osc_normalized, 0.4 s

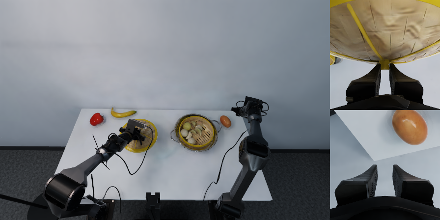R 504 -487 154, 47 -18 -86, 35 94 0, 23. L 367 141 170, 70 -26 -67, 38 93 3, 13. Camera -103 4 951, 62 -2 -78, 0 -100 2

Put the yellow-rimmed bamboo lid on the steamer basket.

[0.000, 0.000, 0.000, 0.000, 0.000, 0.000, 0.52, 0.110, -0.636, 0.006, -0.022, -0.003, -0.287, 1.00]
